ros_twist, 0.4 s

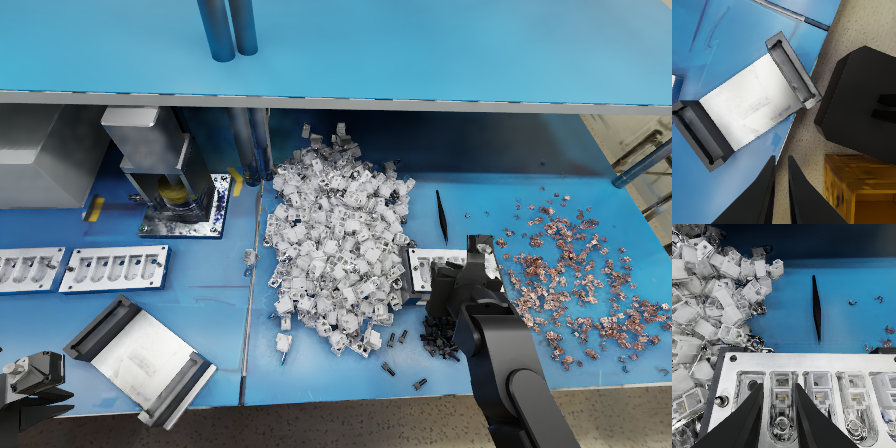R 623 -304 68, 80 -3 -60, -5 -100 -2, 23. L 452 205 133, 11 -32 -94, -94 -34 0, 9. Camera 432 -68 553, 50 -10 -86, -7 -99 8

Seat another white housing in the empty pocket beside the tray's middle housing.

right_twist: {linear: {x: -0.001, y: 0.006, z: 0.016}, angular: {x: 0.01, y: -0.01, z: 0.02}}
right_gripper: {position: 0.024}
left_twist: {linear: {x: 0.000, y: 0.000, z: 0.000}, angular: {x: 0.00, y: 0.00, z: 0.00}}
left_gripper: {position: 0.009}
